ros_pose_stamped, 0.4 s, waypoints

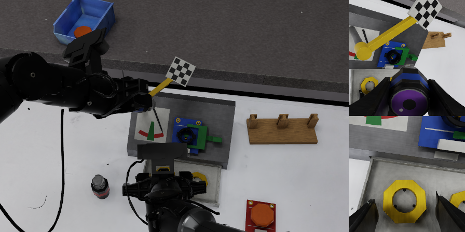R 365 35 33, 64 12 -76, 20 -98 2, 57. L 394 86 247, 48 -52 -70, -5 -82 57, 34. Camera 18 -46 758, 57 10 -81, 18 -98 0
right_pose: {position: {x: 0.3645, y: 0.0349, z: 0.0329}, orientation: {x: -0.933, y: -0.099, z: -0.345, w: 0.026}}
right_gripper: {position: 0.0568}
left_pose: {position: {x: 0.3941, y: 0.0858, z: 0.2466}, orientation: {x: 0.922, y: 0.049, z: 0.244, w: 0.298}}
left_gripper: {position: 0.0340}

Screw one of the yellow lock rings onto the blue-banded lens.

right_pose: {position: {x: 0.3750, y: 0.0388, z: 0.0231}, orientation: {x: -0.934, y: -0.094, z: -0.344, w: 0.033}}
right_gripper: {position: 0.0569}
left_pose: {position: {x: 0.3936, y: 0.0858, z: 0.2460}, orientation: {x: 0.922, y: 0.050, z: 0.244, w: 0.298}}
left_gripper: {position: 0.0000}
